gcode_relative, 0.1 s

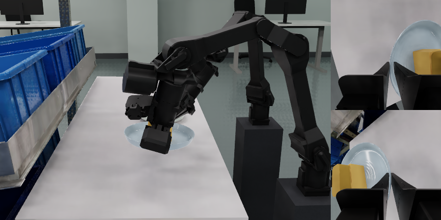R 361 82 117, 61 28 -74, -21 -84 -50, 2. L 400 257 118, 23 -34 -91, -17 -94 31, 6. Camera 410 1124 472, -4 -95 -30, -100 4 0

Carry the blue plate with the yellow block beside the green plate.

T1 G91 G1 X-1.8 Y-5.6 Z0.1 A0.0 B0.0 C0.0 S0.0
T2 G91 G1 X-1.6 Y-6.2 Z-0.2 A0.0 B0.0 C0.0 S0.0
